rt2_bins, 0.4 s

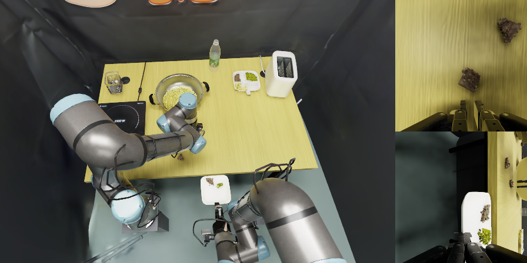R 18 -55 -4, 82 2 -57, 57 1 82, 3. L 392 56 36, 0 0 -100, -4 100 0, 15. Camera -149 46 1096, 46 -2 -89, -6 -100 0

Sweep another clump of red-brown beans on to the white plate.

0 128 136 129 128 128 128 255 122 128 121 128 128 128 212
